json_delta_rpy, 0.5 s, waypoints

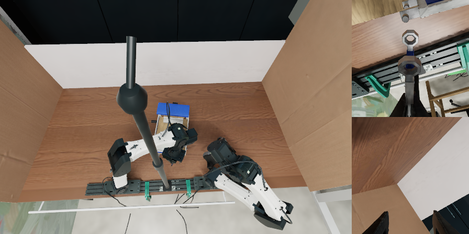R 139 -272 281, 78 -18 -60, 56 63 54, 42. L 91 -34 162, -24 10 -96, -42 -91 1, 4. Camera -149 -35 1010, 51 -3 -86, -5 -100 0

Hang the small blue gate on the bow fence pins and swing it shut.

{"right": {"position": {"x": 0.0, "y": 0.0, "z": -0.1}}, "left": {"position": {"x": 5.4, "y": 6.2, "z": -25.8}, "rotation": {"roll": 1.4, "pitch": 0.5, "yaw": 0.5}, "grip": 0.00}}
